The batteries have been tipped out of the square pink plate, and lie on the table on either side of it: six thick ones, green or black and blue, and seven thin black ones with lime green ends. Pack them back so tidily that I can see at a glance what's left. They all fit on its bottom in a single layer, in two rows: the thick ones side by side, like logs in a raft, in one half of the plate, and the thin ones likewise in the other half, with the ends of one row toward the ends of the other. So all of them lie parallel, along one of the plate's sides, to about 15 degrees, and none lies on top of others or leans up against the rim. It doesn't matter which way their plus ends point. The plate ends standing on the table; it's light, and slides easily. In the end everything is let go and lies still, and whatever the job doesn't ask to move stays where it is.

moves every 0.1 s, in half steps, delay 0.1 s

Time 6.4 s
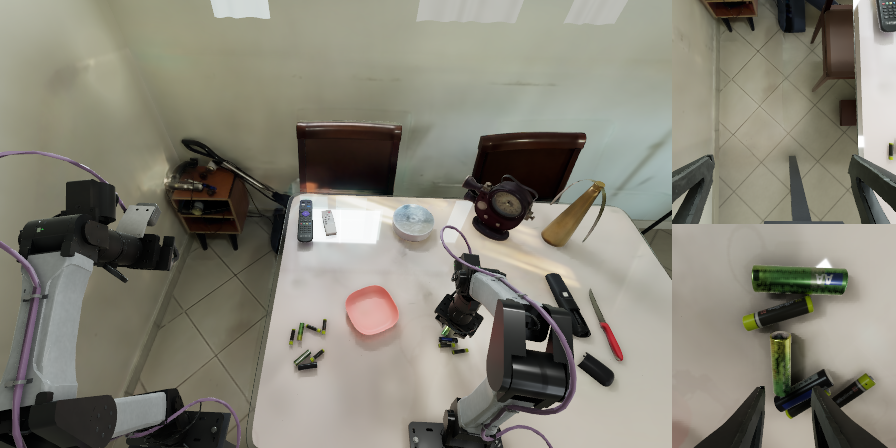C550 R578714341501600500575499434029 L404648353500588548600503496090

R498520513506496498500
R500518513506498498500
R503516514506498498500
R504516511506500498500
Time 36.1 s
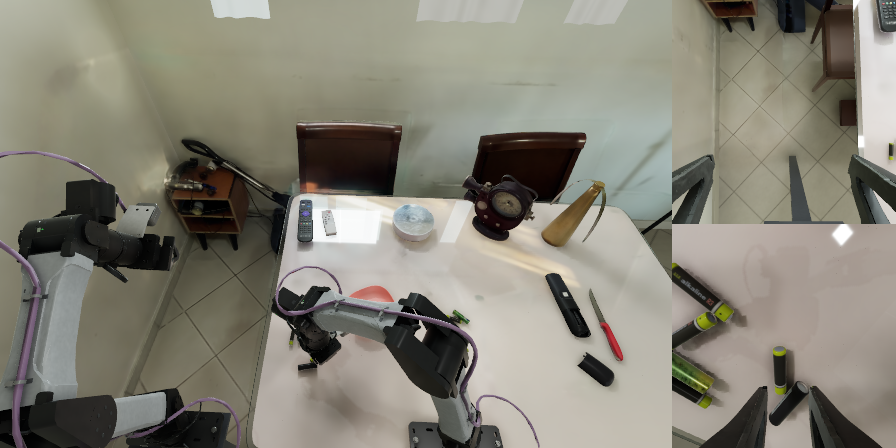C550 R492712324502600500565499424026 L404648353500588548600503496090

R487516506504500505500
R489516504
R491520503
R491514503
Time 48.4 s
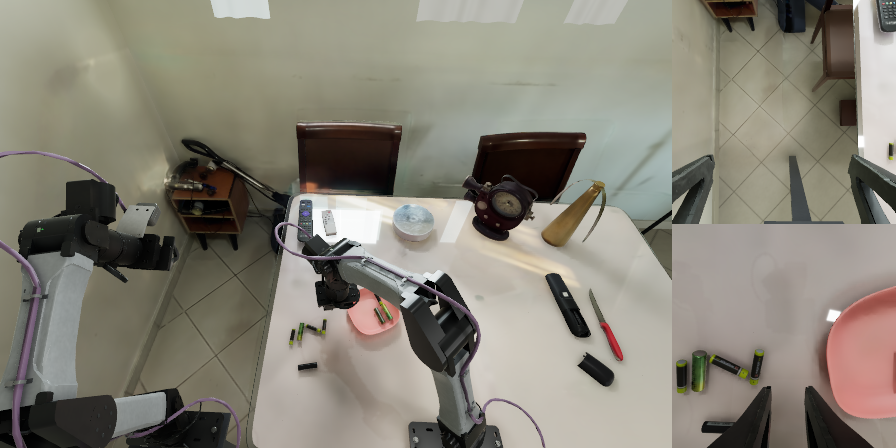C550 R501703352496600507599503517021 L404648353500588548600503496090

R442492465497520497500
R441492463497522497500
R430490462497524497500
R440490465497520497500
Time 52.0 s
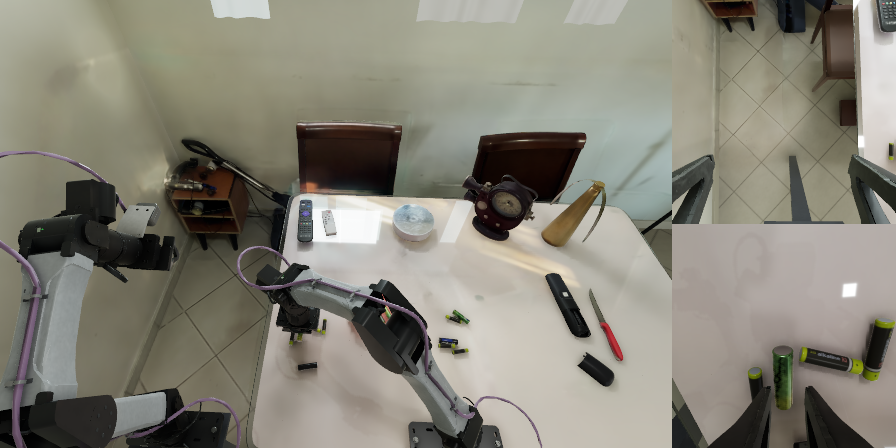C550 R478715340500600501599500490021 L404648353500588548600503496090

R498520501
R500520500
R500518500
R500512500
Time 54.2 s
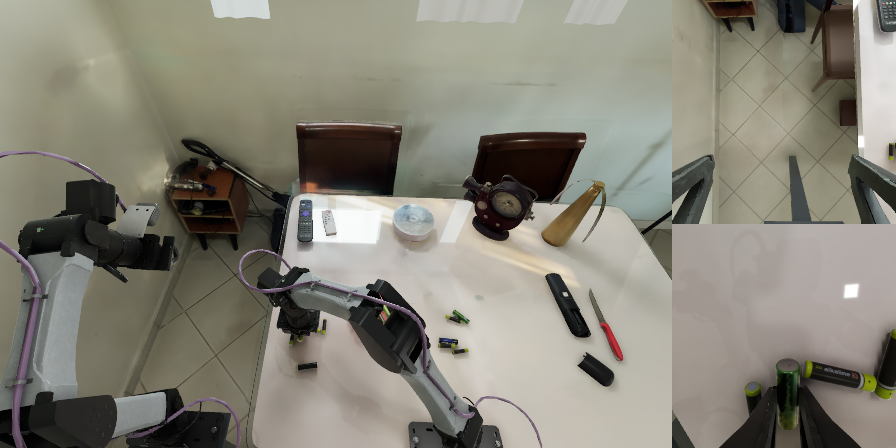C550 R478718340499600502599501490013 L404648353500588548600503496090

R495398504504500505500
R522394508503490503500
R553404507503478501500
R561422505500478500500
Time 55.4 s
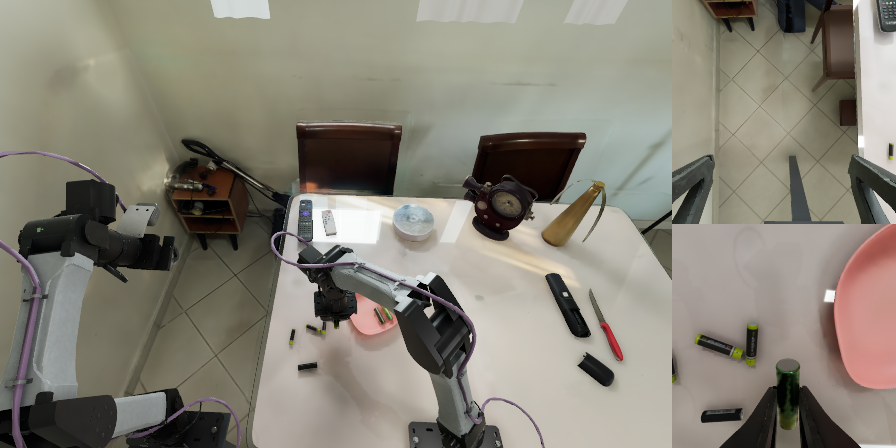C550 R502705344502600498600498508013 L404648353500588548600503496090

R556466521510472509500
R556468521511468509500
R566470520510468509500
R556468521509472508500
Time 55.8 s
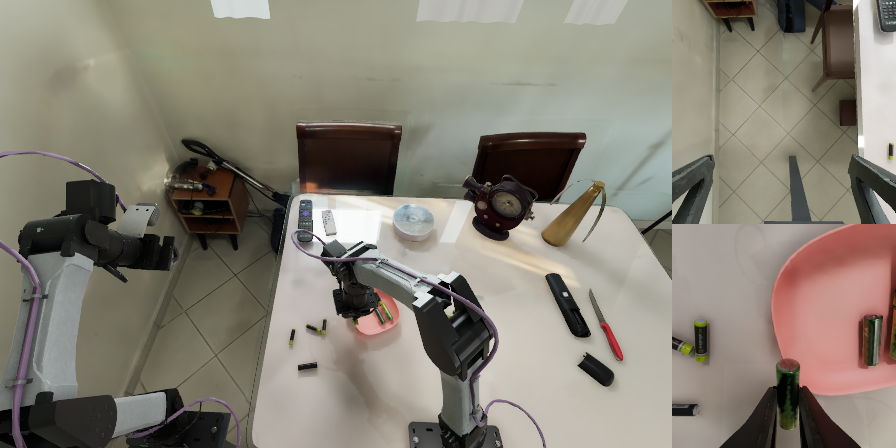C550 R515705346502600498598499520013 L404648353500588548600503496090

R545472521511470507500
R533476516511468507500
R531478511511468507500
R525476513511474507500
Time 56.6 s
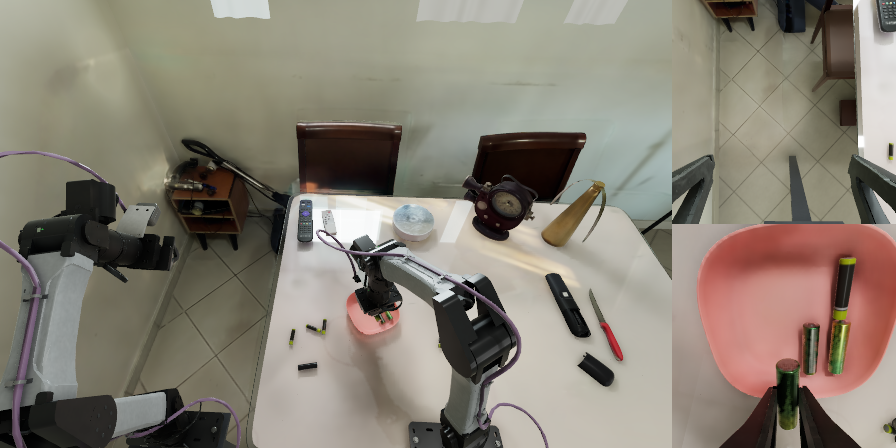C550 R528706349501600498593500536013 L404648353500588548600503496090

R492490509508494506500
R492492509508496506500
R492496509508496506500
R494496506508496504500
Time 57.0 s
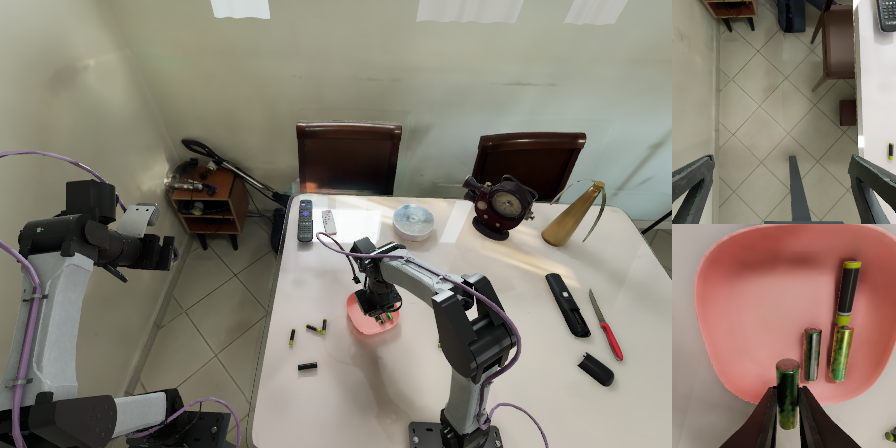C550 R528708349500600499593500538013 L404648353500588548600503496090

R494490506506496504500
R494486506506496504500
R494486506506496504500
R494486506505498503500
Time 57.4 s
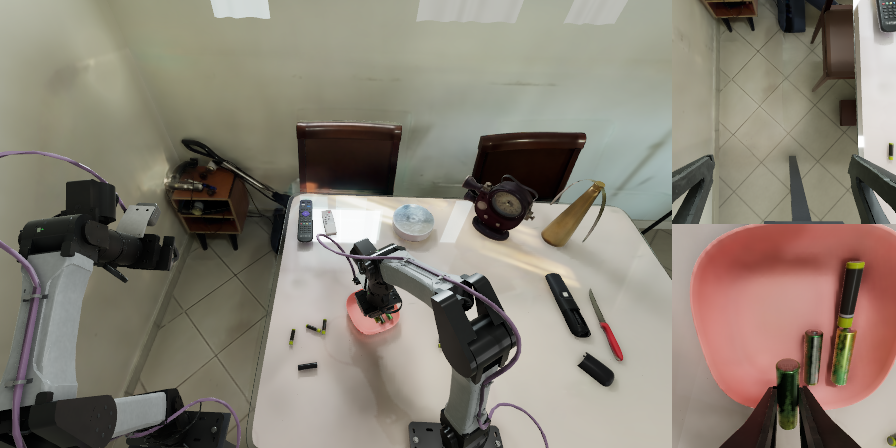C550 R528709349500600500592500538013 L404648353500588548600503496090

R494486506505498503500
R495486504505498503500
R495486504505498503500
R495486504505498503500
R495488504
R497492503
R499496503
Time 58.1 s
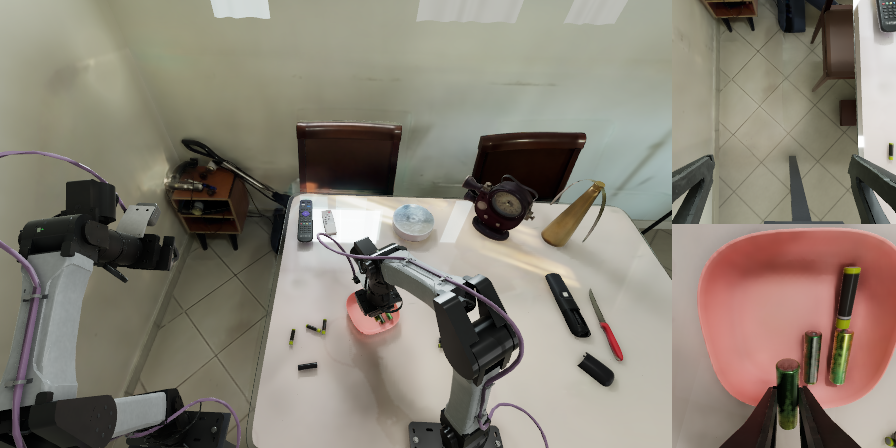C550 R527708350499600501592501539013 L404648353500588548600503496090

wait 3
R500516500
R502528499
R503538497
R505538496497498499500
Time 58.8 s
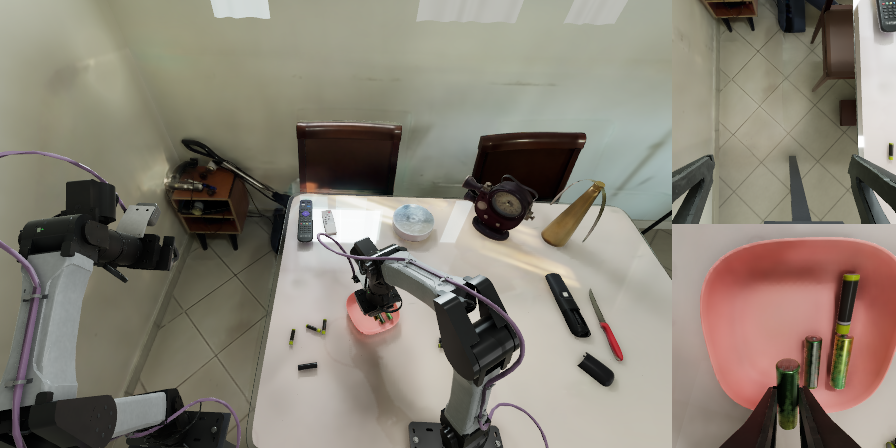C550 R527708350498600503592501539013 L404648353500588548600503496090

R503536497
R503536497
R503540495
R506544492494500496500
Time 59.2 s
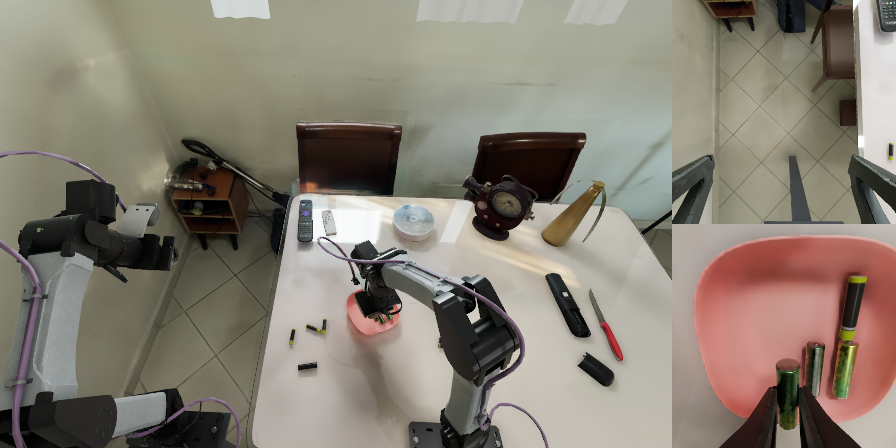C550 R527710351497600505592501540013 L404648353500588548600503496090

R505542490492500496500
R507544489492500494500
R505544490492500494500
R507542489492500494500
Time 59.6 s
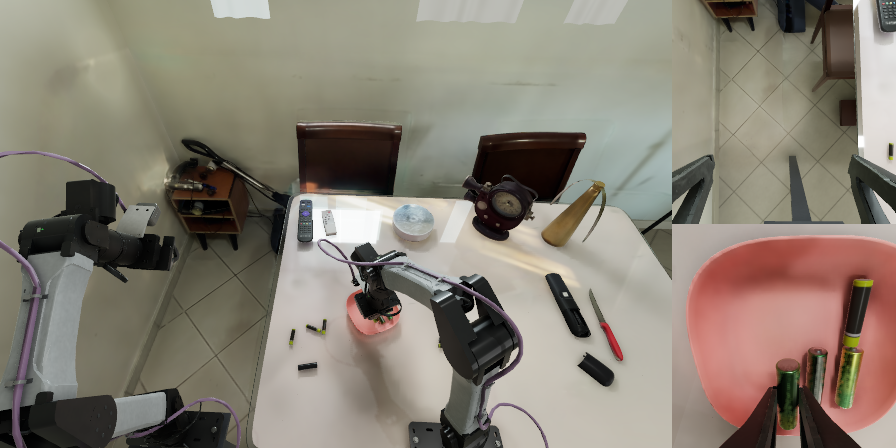C550 R527712351497600505592501540013 L404648353500588548600503496090

R509536489492500494500
R509532489492500494500
R507530489492500494500
R508530487492500494500
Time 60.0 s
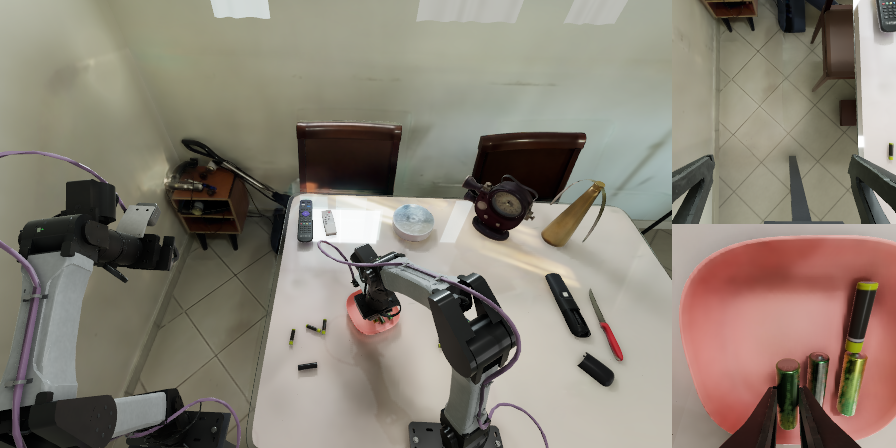C550 R527714351497600505592501540013 L404648353500588548600503496090

R508530487490500495500
R508526487492500496500
R506514492
R501504496
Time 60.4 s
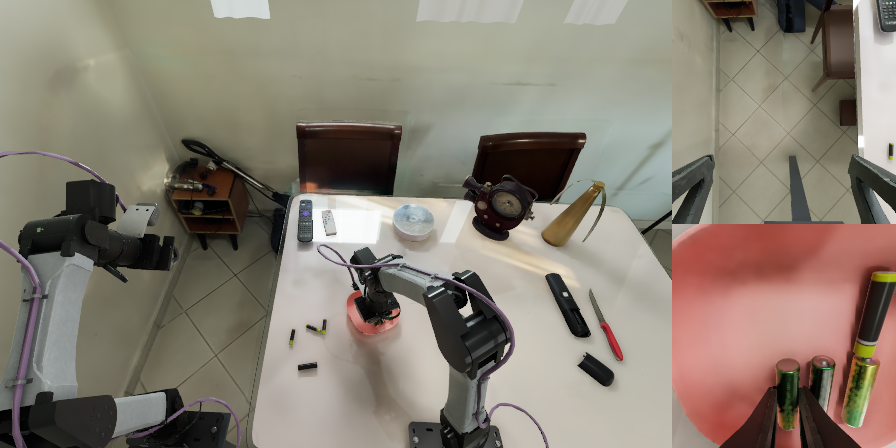C550 R528717350498600502592500540013 L404648353500588548600503496090

hold
hold
R500498500500500500514
hold
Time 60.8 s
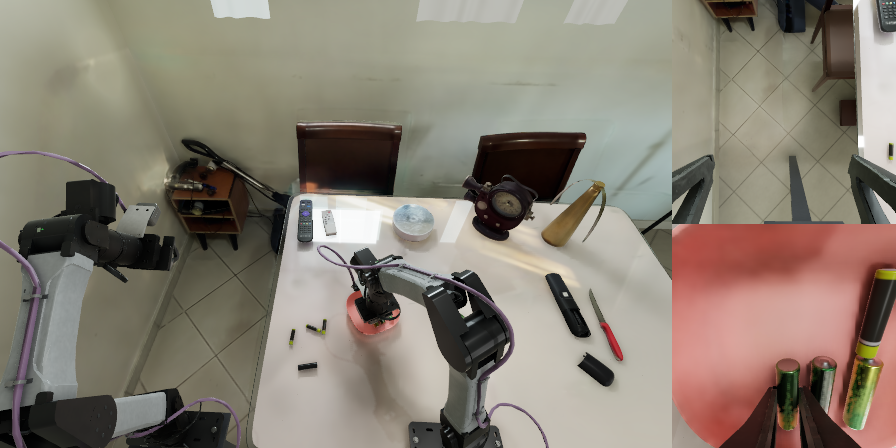C550 R528718350498600502592500540015 L404648353500588548600503496090

hold
R500498500500500500490
R500498500500500500490
R500498500500500500494
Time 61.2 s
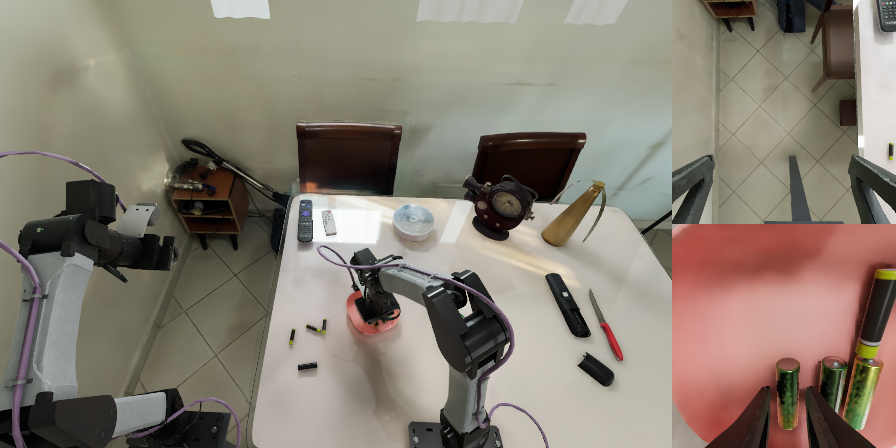C550 R528718350498600502592500540022 L404648353500588548600503496090

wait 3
R503500501
R506498504
R508498504
R510500505
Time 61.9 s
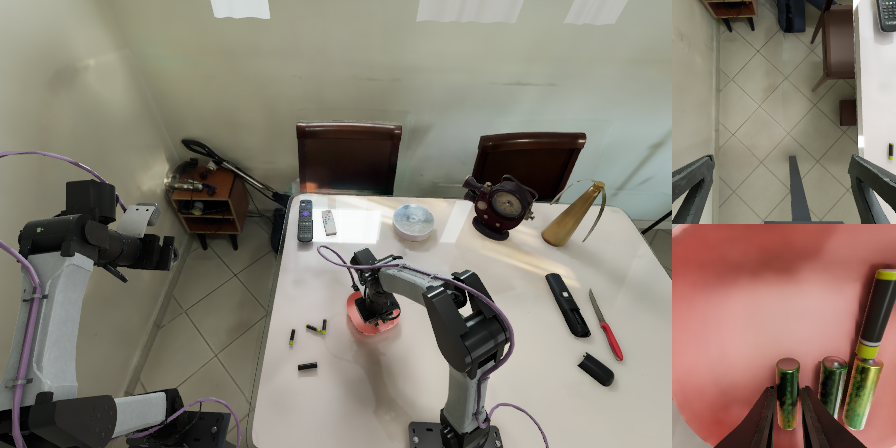C550 R528718350498600502591500541017 L404648353500588548600503496090

R513500506
R513498506
R508482510503502501500
R501466515505502503500
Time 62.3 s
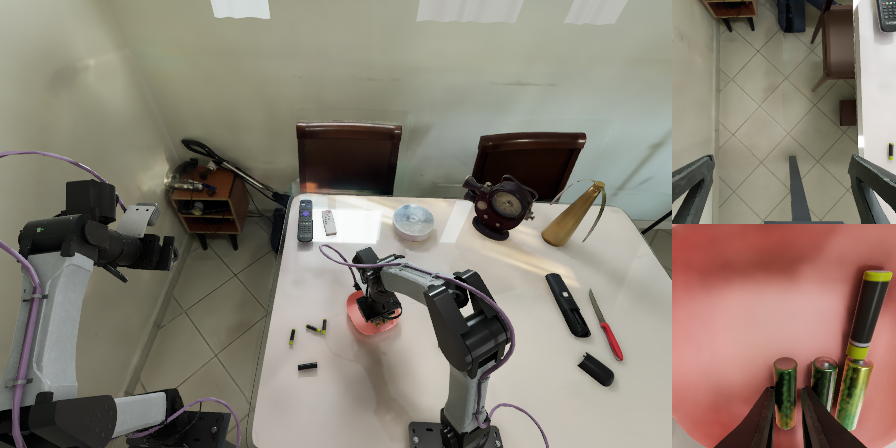C550 R529718350498600502591500541017 L404648353500588548600503496090

R499434511505502503500
R499404511506500504500
R490400495505486503500
R482412477500470500500
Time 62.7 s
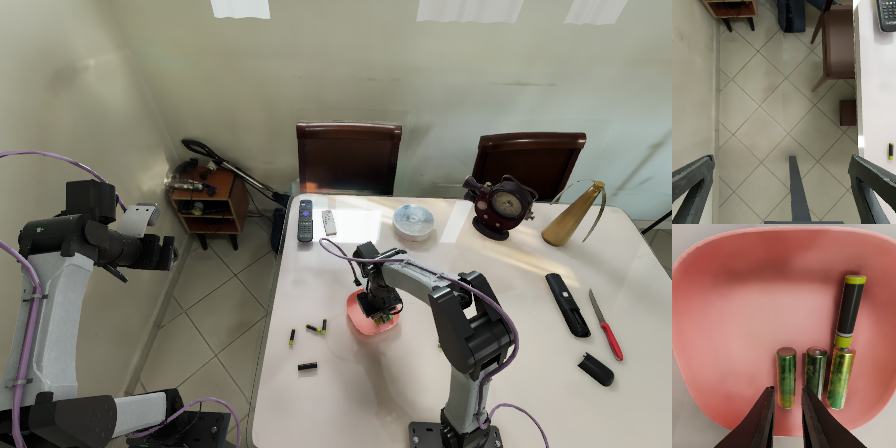C550 R529711351498600503591500541017 L404648353500588548600503496090

R466446456495458497500
R450472447494452496500
R442482446497450499514
R437482452501450502514
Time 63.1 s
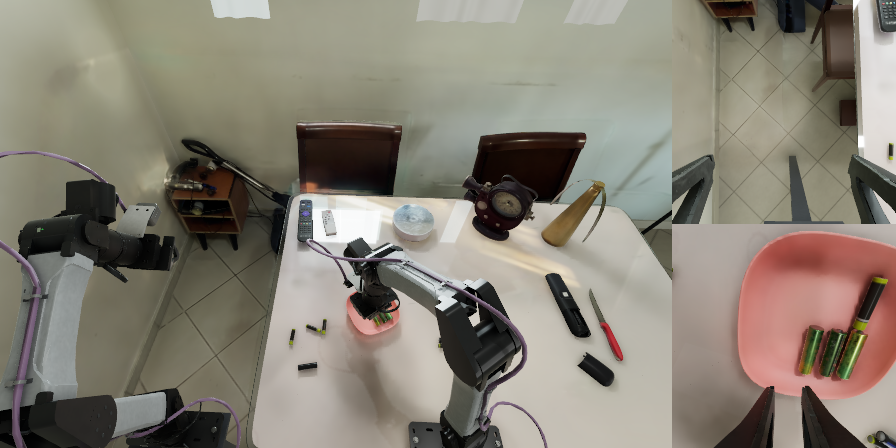C550 R523704346499600501581500558020 L404648353500588548600503496090

R437482456503450503507
R437482458503450503500
R435482459503450503500
R435482459503450503500
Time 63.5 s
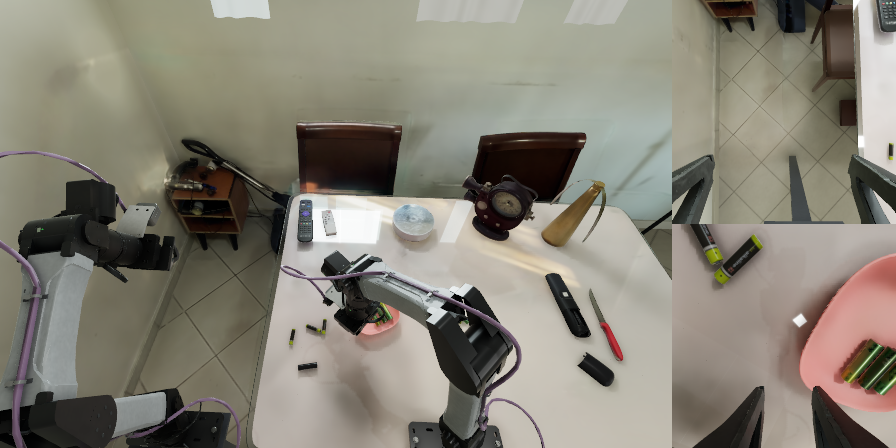C550 R513704338499600500563501577030 L404648353500588548600503496090

R433484459503450503500
R435488459503450501500
R435492459501450502500
R437498458500452500500
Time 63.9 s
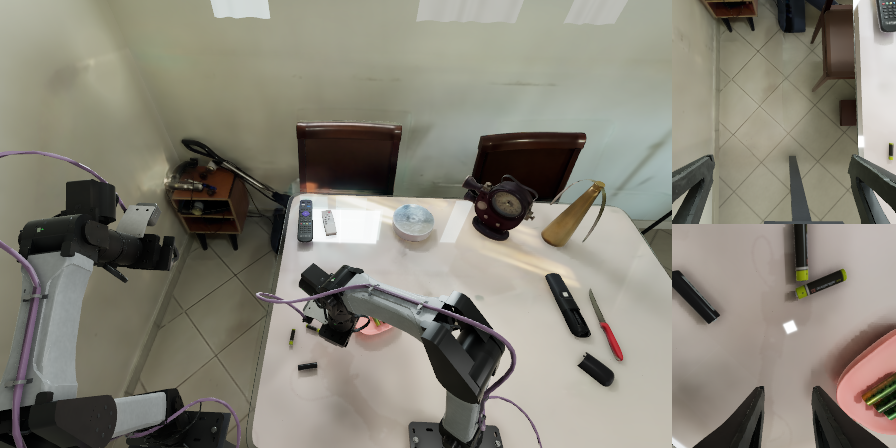C550 R504702331497600501544500590030 L404648353500588548600503496090

R437500456499450498500
R436498454499450498500
R436496454500450500500
R444496458500454500500
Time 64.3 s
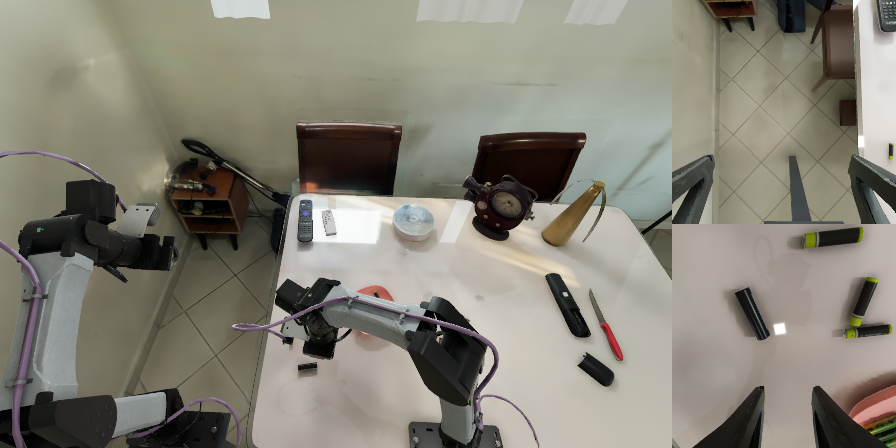C550 R492702323497600501516500599030 L404648353500588548600503496090

R461498471499466498500
R466502475499464498500
R472506480499462498500
R477506482499468498500
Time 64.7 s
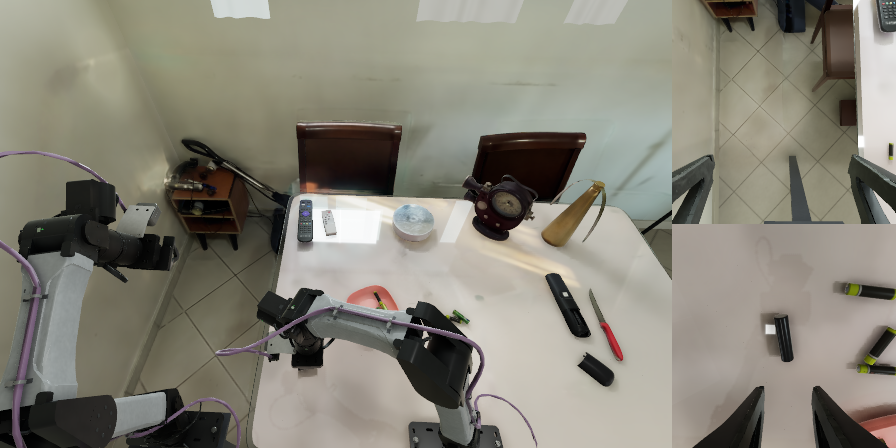C550 R486702318497600500498500600030 L404648353500588548600503496090

R484512489499478498500
R491516497499490498500
R494520500
R494522500
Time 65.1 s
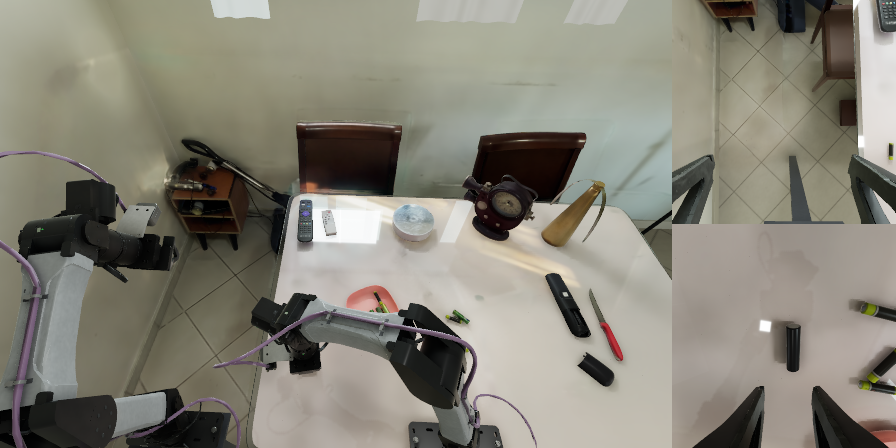C550 R484704316498600500485500599030 L404648353500588548600503496090

R495522504
R500524506498502501500
R505524509
R504520505
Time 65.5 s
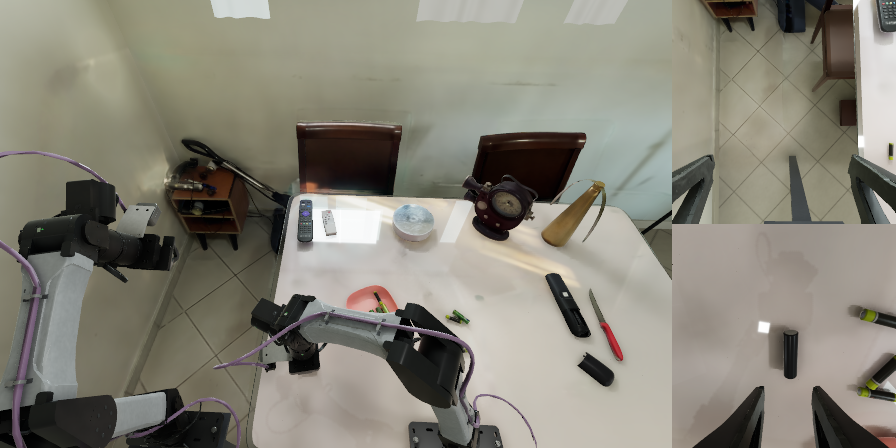C550 R483706316497600500485499599030 L404648353500588548600503496090

R504516505
R501514504
R503514501
R503512501
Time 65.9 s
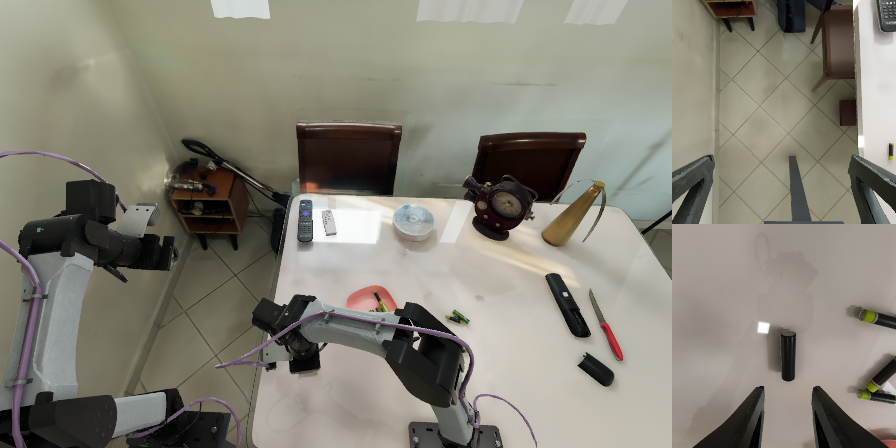C550 R483706317497600500485499599030 L404648353500588548600503496090

R504512501
R504510501
R503506501
hold
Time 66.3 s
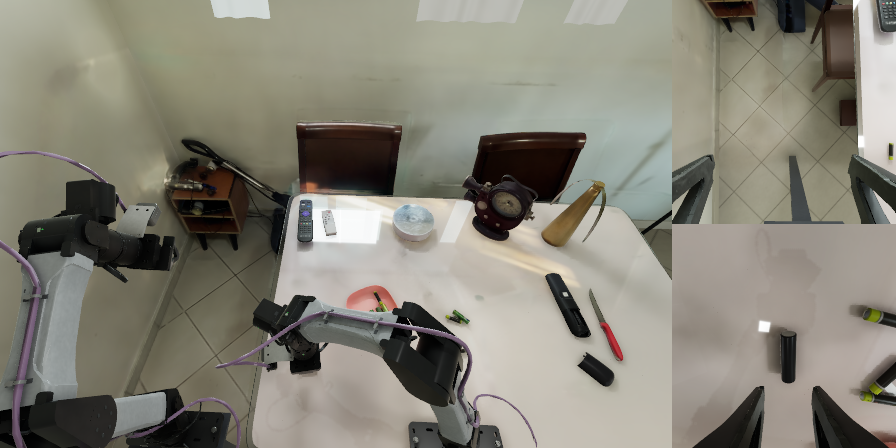C550 R484708317498600500485500599030 L404648353500588548600503496090

hold
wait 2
R500516500
R500530500
R502538499
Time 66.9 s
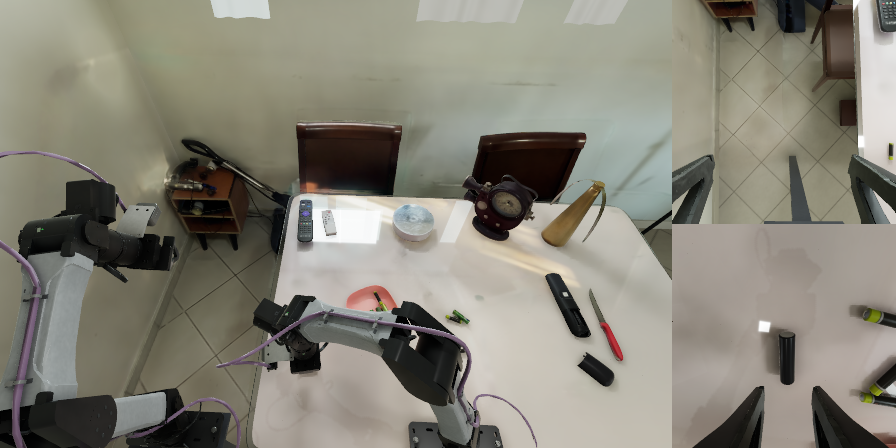C550 R484709317498600500485500599030 L404648353500588548600503496090

R500538500
R496530501
R492522503
R494518502
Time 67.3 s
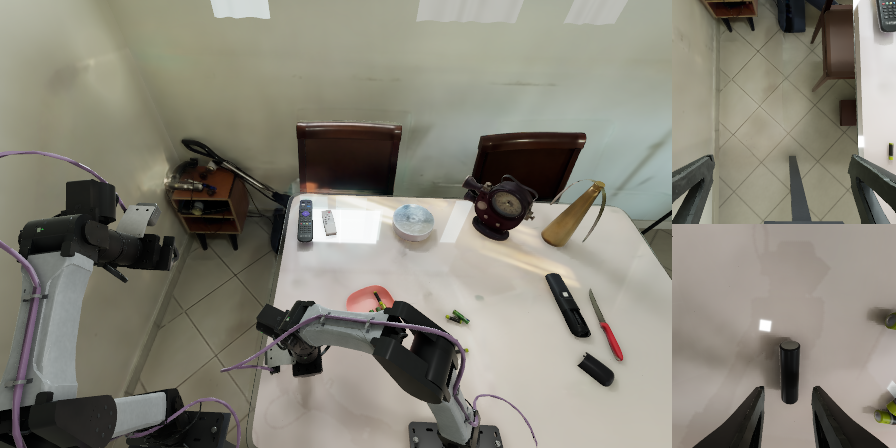C550 R484714317499600499485500599030 L404648353500588548600503496090

R496512501
R498514501
R500516500
R499518498
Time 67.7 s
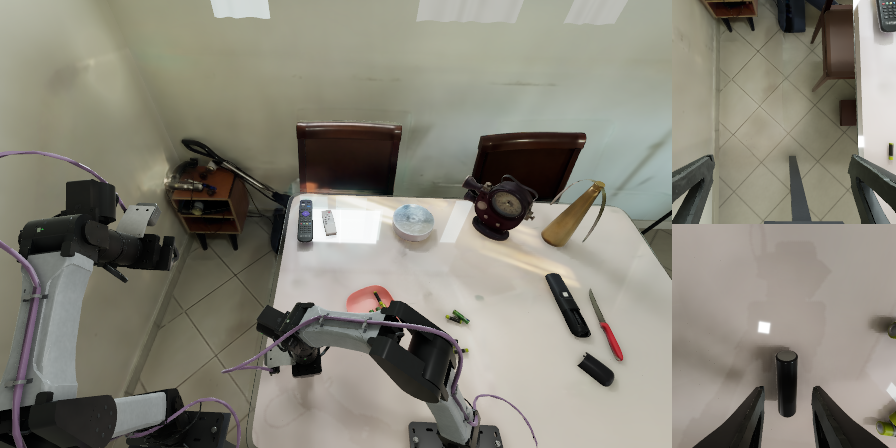C550 R484717318498600500485500599030 L404648353500588548600503496090

R501514497
R499506498
hold
hold
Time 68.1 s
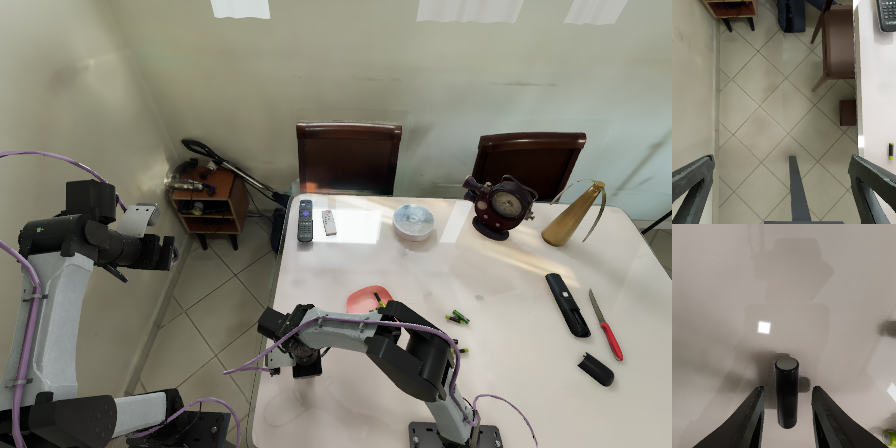C550 R484718317498600500485500599030 L404648353500588548600503496090

hold
R501502497500500500479
R501502497500500500479
R501500497500500500489
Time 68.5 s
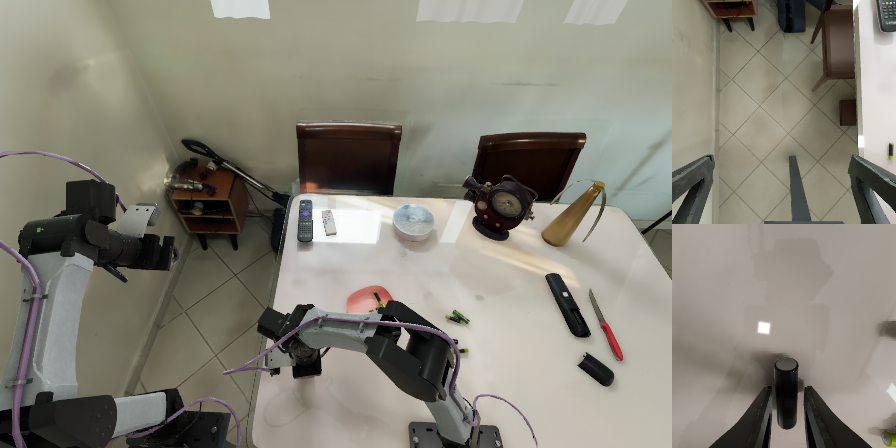C550 R484718318498600500485500599016 L404648353500588548600503496090

hold
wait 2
R492454503504500505506
R485406507505500509500
R506396511503516503500
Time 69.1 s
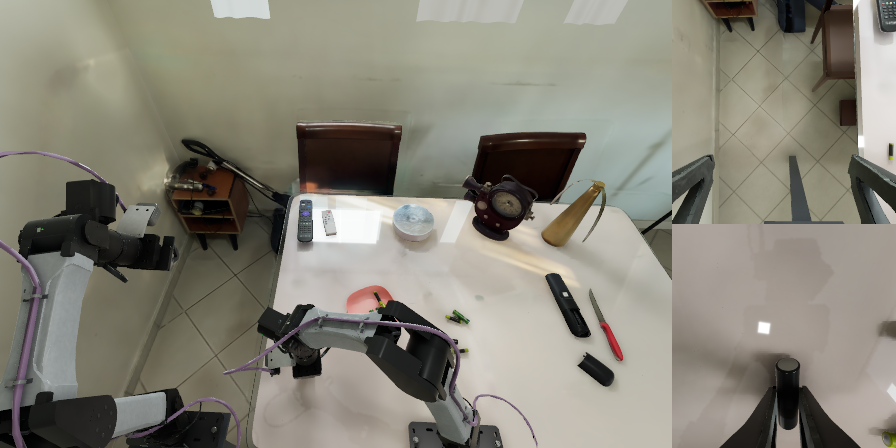C550 R484718318498600500485500599013 L404648353500588548600503496090

R520392516501530502500
R542412526500542500500
R560436535499550498500
R560450541500554500500
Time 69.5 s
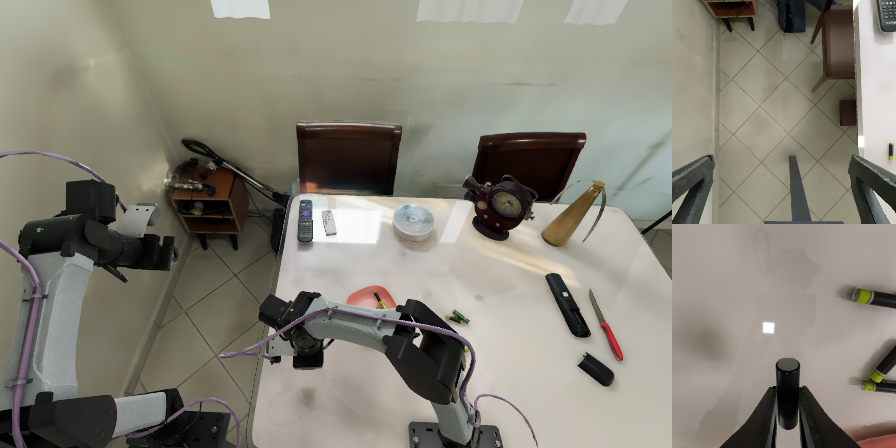C550 R487707320498600500498500600013 L404648353500588548600503496090

R560456539501554502500
R559462537503552501500
R557468538503552503500
R555472538503552503500
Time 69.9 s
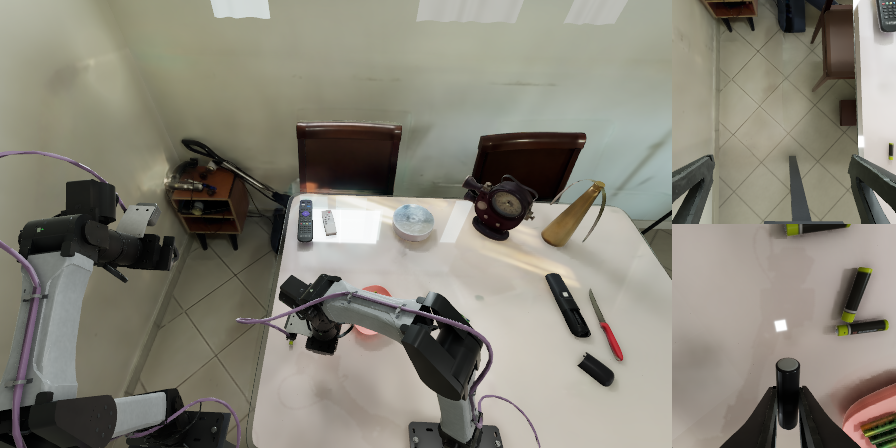C550 R496705327499600500524501597013 L404648353500588548600503496090

R554474541503552503500
R550474542504552505500
R550474542506552504500
R550474542506552504500
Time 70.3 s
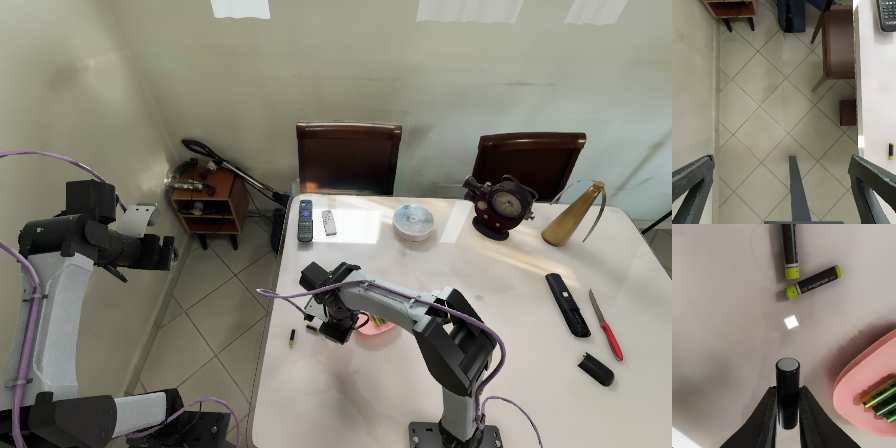C550 R506705334500600499548501588013 L404648353500588548600503496090

R548472543506552504500
R549474545506552504500
R551474544506552504500
R550474542506552504500
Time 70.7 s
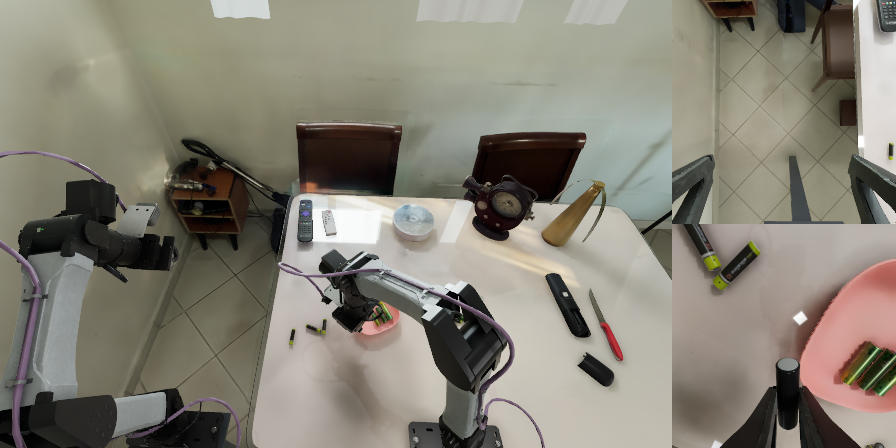C550 R515704340501600499569500572013 L404648353500588548600503496090

R545474540508548504500
R531474530508536504500
R525478525508536504500
R520480523508538504500
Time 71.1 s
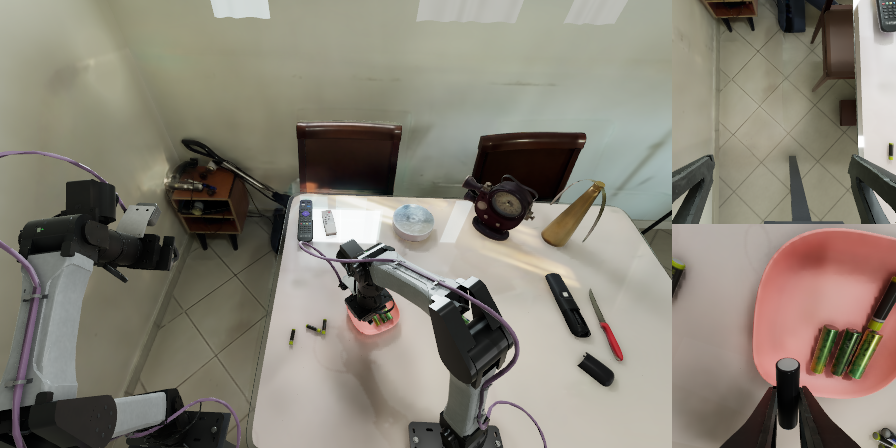C550 R522704346501600499584500555013 L404648353500588548600503496090

R517480520508534504500
R510488516508524504500
R502494512508514504500
R497498509508508504500
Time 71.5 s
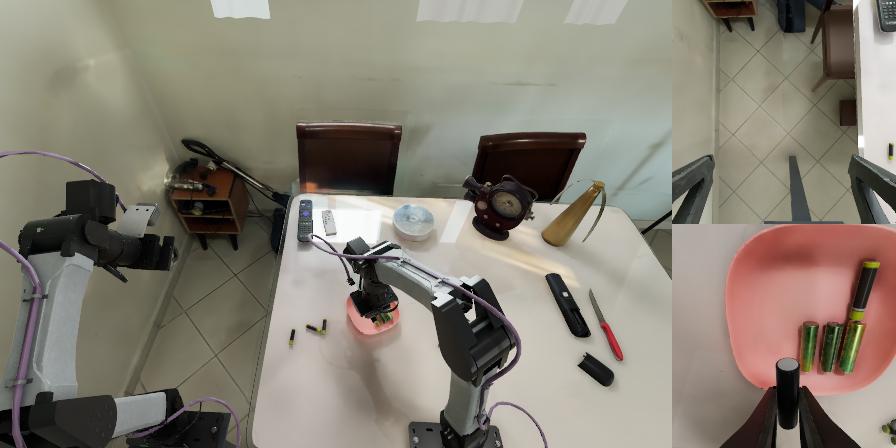C550 R525705347501600499590500543013 L404648353500588548600503496089

R496498512508504504500
R496496512508504504500
R496498512508504504500
R498502511506504504500
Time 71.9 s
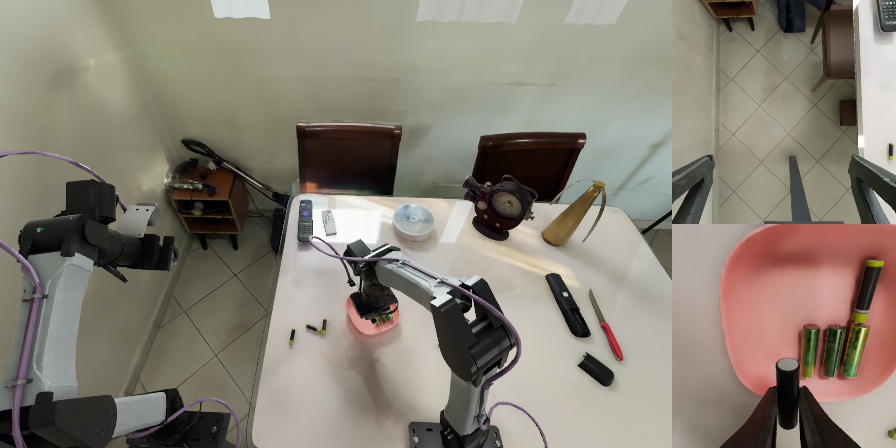C550 R525707347500600500591500542013 L404648353500588548600503496089

R497498509505502503500
R498494511505502503500
R498492511505502503500
R497492509
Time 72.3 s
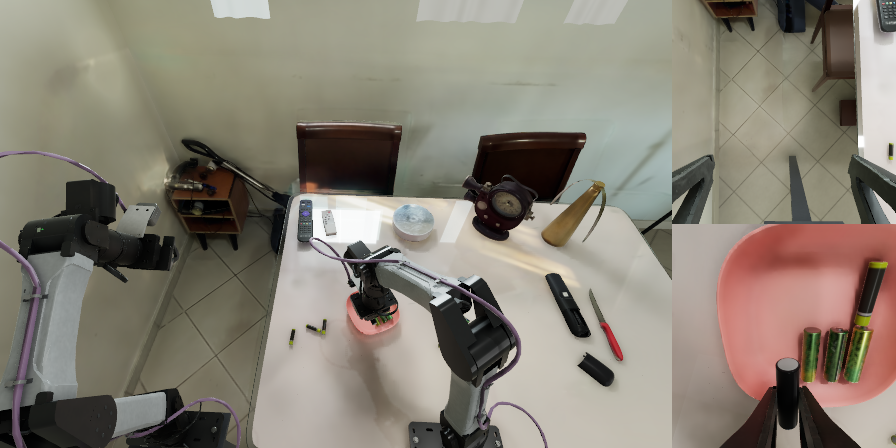C550 R525708347500600500591500542013 L404648353500588548600503496089

R499492509
R498492507
R498492507
R498492507
R500492506
R498492507
R497492505
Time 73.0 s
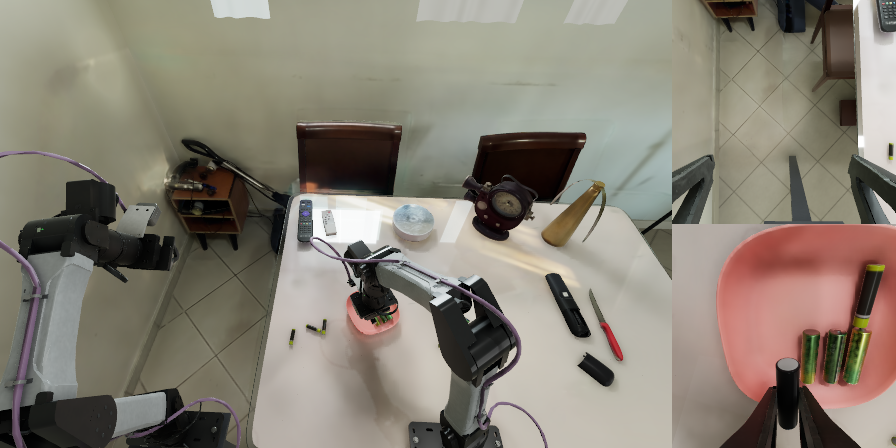C550 R525708348500600501591500541013 L404648353500588548600503496089

R497492505
R497492505
R497492505
R497492505
R497494503
R498496501
hold
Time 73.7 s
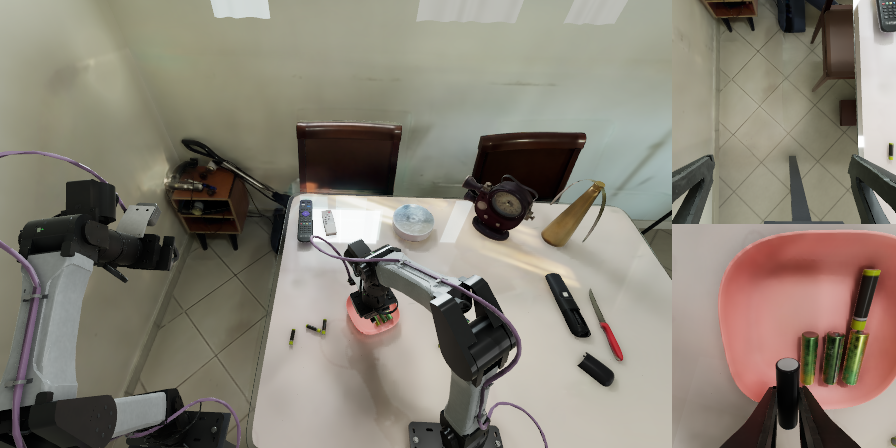C550 R525708349499600502591500541013 L404648353500588548600503496089

hold
hold
hold
hold
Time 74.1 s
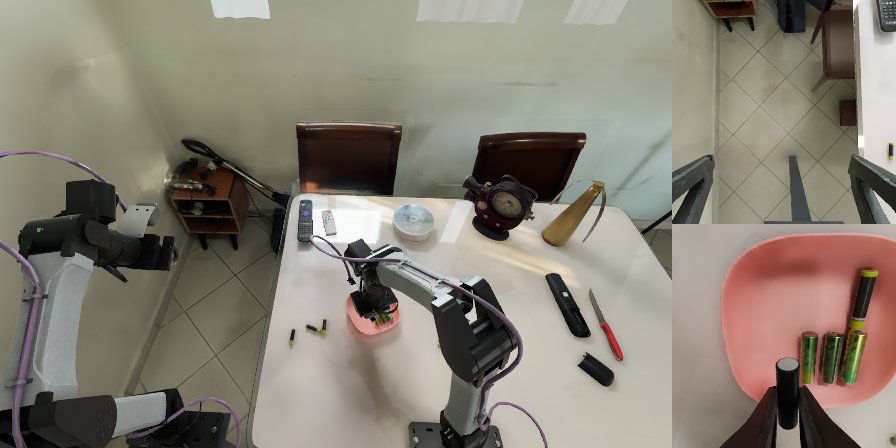C550 R524707349499600502591500541013 L404648353500588548600503496089

hold
R497518497
R492530494
R491540492
R494542489
R498544488
R501546489494498496500
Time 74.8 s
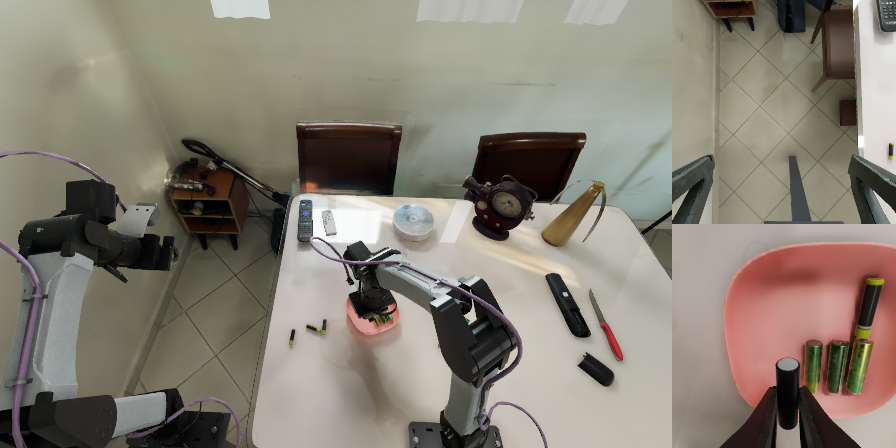C550 R523709349497600505592501540013 L404648353500588548600503496089

R502550489494498496500
R504552486492498494500
R504548486492498494500
R508546487492500494500
